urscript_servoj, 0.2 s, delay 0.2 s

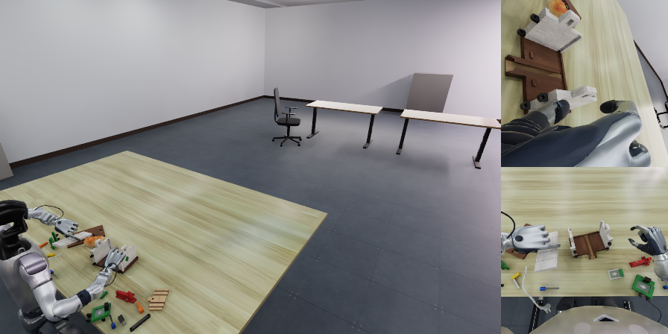R joints 4 -45 8 -2 -33 -28 -29, 298 -146 183, 51 76 -40, 64 -3 77, 29, tips -4 74 135, -2 117 133, -11 81 86, -26 81 86, -39 85 77. L joints -42 96 -52 -12 55 -40 27, 254 168 178, 29 -2 -96, 19 -98 8, 68, tips -5 56 137, -5 143 133, 12 82 88, 27 82 88, 40 86 79. Camera -206 -1270 1109, 76 50 -41, 55 -84 0
servoj([0.0631, -0.7817, 0.1334, -0.0425, -0.5754, -0.4912, -0.4987]) # right
rq_move(174) # right
set_thumb([-0.004, 0.074, 0.135]) # right
set_index([-0.002, 0.117, 0.133]) # right
set_middle([-0.011, 0.081, 0.086]) # right
set_ring([-0.026, 0.081, 0.086]) # right
set_little([-0.039, 0.085, 0.077]) # right
servoj([-0.7283, 1.6808, -0.9135, -0.2055, 0.9582, -0.6919, 0.4679]) # left
rq_move(65) # left
set_thumb([-0.005, 0.056, 0.137]) # left
set_index([-0.005, 0.143, 0.133]) # left
set_middle([0.012, 0.082, 0.088]) # left
set_ring([0.027, 0.082, 0.088]) # left
set_little([0.040, 0.086, 0.079]) # left

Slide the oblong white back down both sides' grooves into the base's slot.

servoj([-0.1565, -0.7385, 0.2618, 0.2213, -0.5765, -0.7490, -0.5512]) # right
rq_move(180) # right
servoj([-1.0241, 1.4378, -0.8986, -0.0250, 0.6151, -0.9796, 0.1011]) # left
rq_move(183) # left
